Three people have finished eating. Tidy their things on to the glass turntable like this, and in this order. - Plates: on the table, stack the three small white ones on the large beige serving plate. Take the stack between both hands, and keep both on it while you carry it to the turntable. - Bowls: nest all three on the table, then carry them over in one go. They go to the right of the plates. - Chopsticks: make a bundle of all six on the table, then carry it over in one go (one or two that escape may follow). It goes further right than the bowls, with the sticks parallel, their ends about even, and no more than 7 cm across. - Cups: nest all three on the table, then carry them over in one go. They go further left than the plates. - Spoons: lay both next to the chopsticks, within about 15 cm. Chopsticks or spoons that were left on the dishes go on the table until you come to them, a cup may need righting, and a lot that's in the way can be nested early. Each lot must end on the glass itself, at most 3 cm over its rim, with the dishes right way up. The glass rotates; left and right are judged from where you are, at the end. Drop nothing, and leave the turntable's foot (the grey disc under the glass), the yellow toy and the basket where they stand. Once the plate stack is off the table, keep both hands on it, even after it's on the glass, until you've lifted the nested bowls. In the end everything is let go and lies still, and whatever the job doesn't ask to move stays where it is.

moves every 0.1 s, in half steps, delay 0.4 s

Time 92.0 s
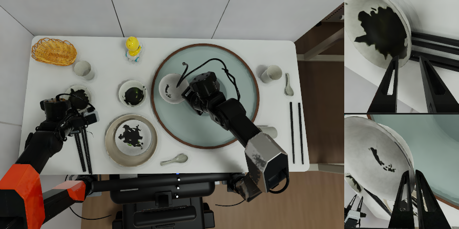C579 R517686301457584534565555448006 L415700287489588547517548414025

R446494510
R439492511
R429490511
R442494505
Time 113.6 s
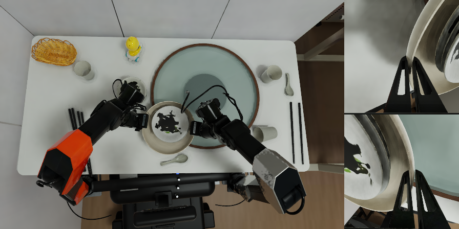C579 R532700272462593505592538490005 L484701277539592493591460492006

R531492529498496504495 L533496530506496500495
R538490538498492504495 L538494538506494500495
R546492544498494504495 L548494544506494498495
R531494527 L535496534504496500495
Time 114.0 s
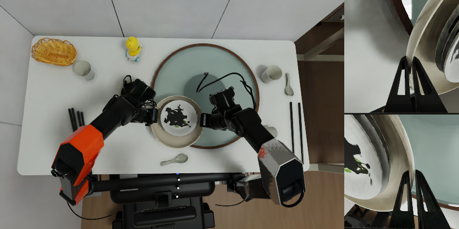C579 R539699278462592503592538494005 L491700281539592495592461497006

R519500521498498504495 L523504527506496500495
R515506519498496504495 L517508525506496500495
R513508517496496506495 L515510521506496500495
R511504513496496506495 L513506519506496500495
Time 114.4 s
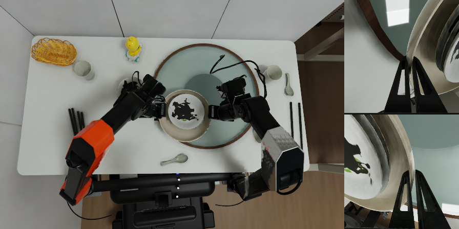C579 R547700286462593501593538498005 L499701286539592496592461501005

R508500508 L509502518506498500495
R506496506 L507500518506498500495
R504494502 L505498514506500500495
R500498498 L502500510506500500495
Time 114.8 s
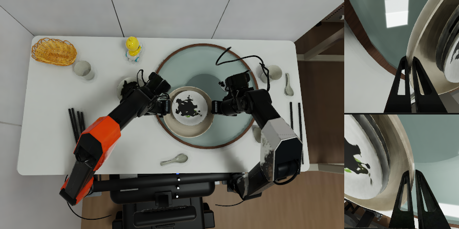C579 R550703291462593500593538501005 L502704289539592497592461504005

R498502494 L500504508506500500495
R498506492 L500506508506500500495
R498504492 L502504508506500500495
R498500492 L502498506506500500495
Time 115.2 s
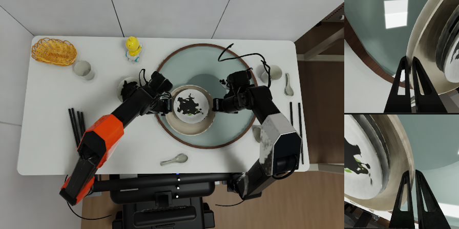C579 R552704293462593499592538502005 L503705291539592498592461505005

R498498492 L502498506
R498498492 L502498506
R498500492 L502498506
R498500492 L502498508
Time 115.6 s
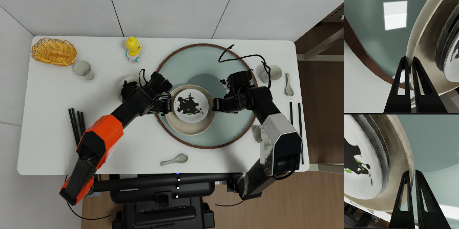C579 R552704294461592500592539502005 L503705291540592499592460505006

R498500492 L502498506
R498498492 L502498504
R498500494 L502498504
R498500496 L502498504
L502498504
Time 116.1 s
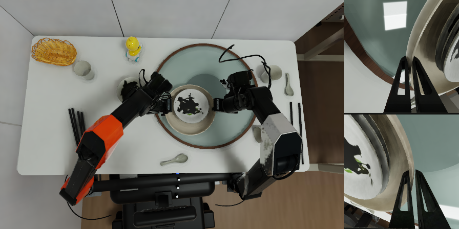C579 R552704294460592500592540502005 L504705291540592499592460505006

hold
hold
R498498498500498500516 L500500502500500500516
R500500498500498500516 L500500502500500500516
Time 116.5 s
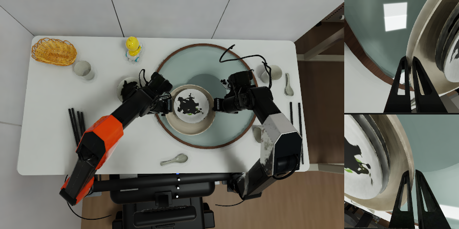C579 R552704294460592500592540501005 L504705292540592500592460504006

R502502500500500498511 L498502498498498500511
R506502502 L492504494
R504500502 L492500496
R504502502 L494500498
hold
R514474501 L486474497
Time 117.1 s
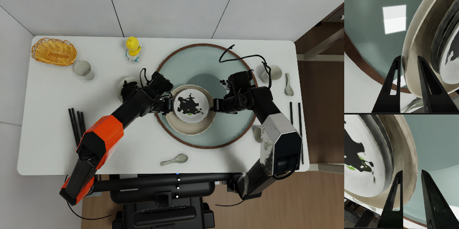C579 R551704293458591499591542502019 L505705293541591502591459502019

R524448501 L476448497
R496428508506514504529 L464424496502500498540
R462422508508526508529 L454408494504500496540
R436448501510522510516 L443430485504498500528
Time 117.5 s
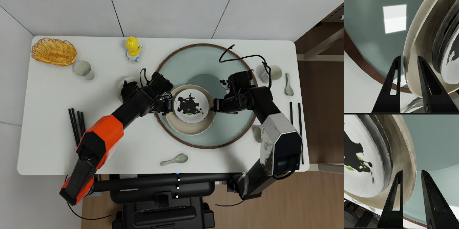C579 R551704292459591498591541502019 L504705292540592501592460503019

R424476501510520510500 L437458481504496502509
R422492496506518508500 L431474473500496506500
R450496496502510504500 L453482482
R450500496504510504500 L453490482502496506500
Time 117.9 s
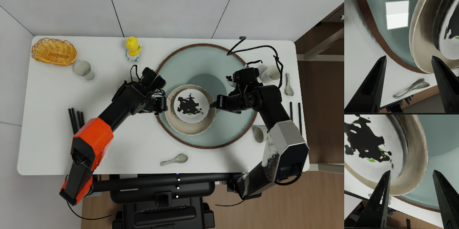C579 R549692293457590505590543491047 L497693290539592500592461504056

R438502501504520508500 L439498475502494510500
R422500494506518510500 L427498471499492512500
R448500496504510504500 L453494482502496506500
R448500494504510504500 L453498482502496506500
